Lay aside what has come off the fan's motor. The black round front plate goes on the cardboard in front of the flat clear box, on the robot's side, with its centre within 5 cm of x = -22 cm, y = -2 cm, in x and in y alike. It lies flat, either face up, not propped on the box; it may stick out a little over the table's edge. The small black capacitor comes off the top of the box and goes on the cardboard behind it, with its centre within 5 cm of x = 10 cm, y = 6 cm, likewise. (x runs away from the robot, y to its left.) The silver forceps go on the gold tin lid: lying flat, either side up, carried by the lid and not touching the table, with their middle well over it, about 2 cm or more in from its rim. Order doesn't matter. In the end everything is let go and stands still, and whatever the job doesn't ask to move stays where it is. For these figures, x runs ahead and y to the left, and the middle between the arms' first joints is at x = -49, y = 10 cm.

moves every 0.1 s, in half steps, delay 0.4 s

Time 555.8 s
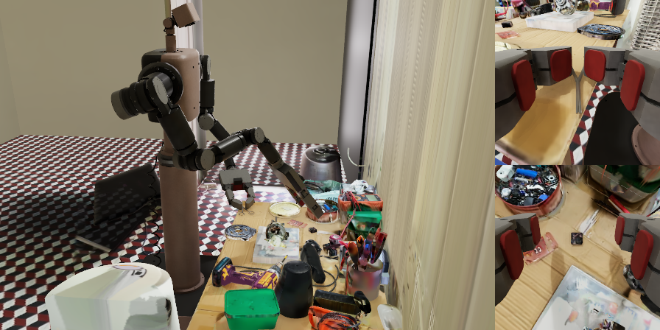C520 R561706670553581524541500409106e459632609 L493727720523528407403503477009e443646809

L520480498
L517484497
L507492496
hold
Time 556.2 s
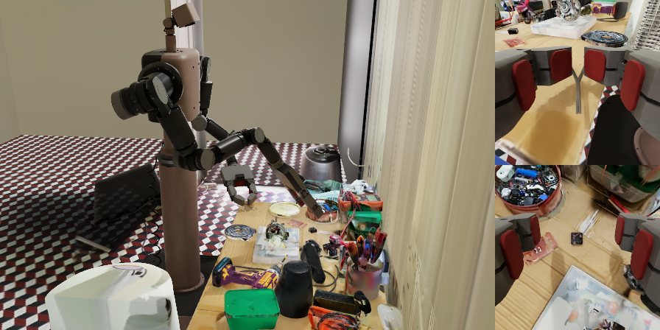C520 R561706670553581524541500409106e459632609 L497723720524529407403503476009e436647807

hold
hold
hold
L561500497502484499500e506500478
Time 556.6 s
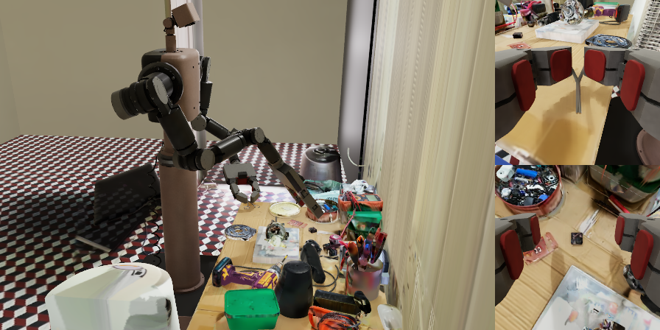C520 R561706670553581524541500409106e459632609 L499720720524529407403504476009e435647806

L686498501503450498500e515500429
L756490519500426500500e524492394
L692486525497440502500e520488410
L579492512498474501500e507492459
L514498501
L500498500
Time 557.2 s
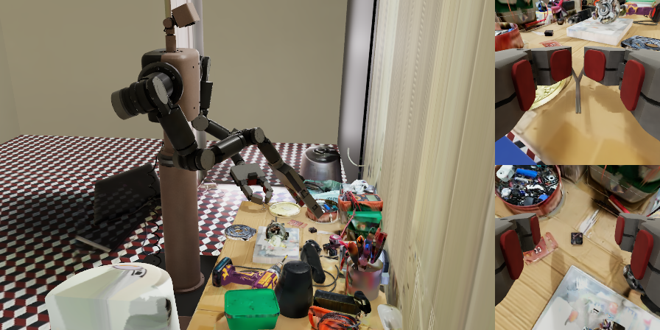C520 R561706670553581524541500409106e459632609 L524720721545530416411505454009e436647798

hold
hold
hold
hold
